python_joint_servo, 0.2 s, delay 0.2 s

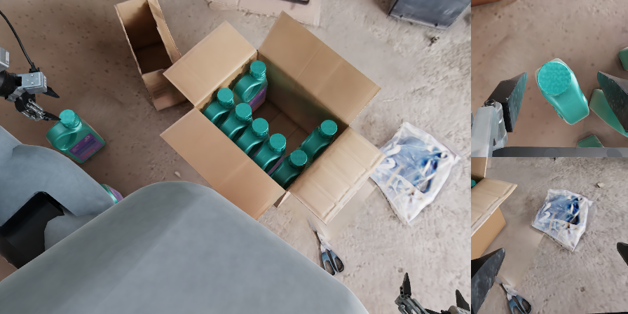R joints -123 68 71 136 27 -27 -30, 300 -328 386, 79 22 -58, 29 -96 2, 101. L joints 69 25 48 -85 -67 -33 32, 142 631 291, 26 -25 -93, -67 -74 1, 65. Camera 82 8 1184, 24 17 -96, 58 -81 0
right.servo_j([-2.141, 1.191, 1.232, 2.379, 0.477, -0.472, -0.516])
right.gripper.move(0.101)
left.servo_j([1.200, 0.440, 0.838, -1.481, -1.173, -0.570, 0.561])
left.gripper.move(0.065)

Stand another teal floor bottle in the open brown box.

left.servo_j([1.154, 0.411, 0.862, -1.449, -1.158, -0.562, 0.570])
left.gripper.move(0.066)
